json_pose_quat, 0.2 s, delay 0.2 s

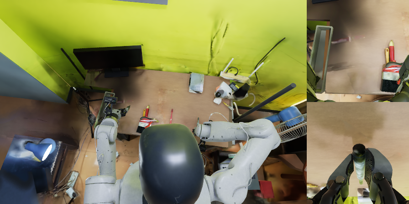R 310 -278 55, 16 -4 -99, 22 98 0, 16. L 458 233 284, 81 -14 -57, -16 -99 2, 121. Camera 79 26 1359, 34 0 -94, -4 -100 -1
{"right": {"position": [0.310, -0.278, 0.055], "rotation": [0.084, 0.108, 0.990, -0.011], "gripper": 0.016}, "left": {"position": [0.458, 0.233, 0.284], "rotation": [0.045, 0.884, -0.067, 0.461], "gripper": 0.121}}

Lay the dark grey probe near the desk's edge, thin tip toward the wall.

{"right": {"position": [0.303, -0.299, 0.046], "rotation": [0.083, 0.111, 0.990, -0.013], "gripper": 0.000}, "left": {"position": [0.458, 0.232, 0.284]}}
